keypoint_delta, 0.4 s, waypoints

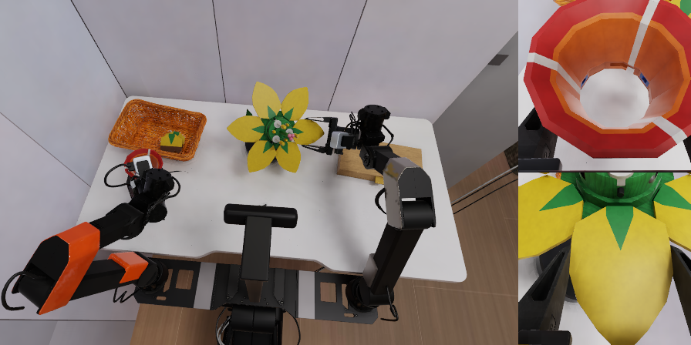R 150 698 498, -96 13 25, 9 -67 74, 73. L -325 766 398, -41 45 80, 91 18 37, 78. Camera 889, 1 89 46, 100 -1 0

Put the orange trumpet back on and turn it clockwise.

R500500500501491510499509490 L555452465583469494606472575
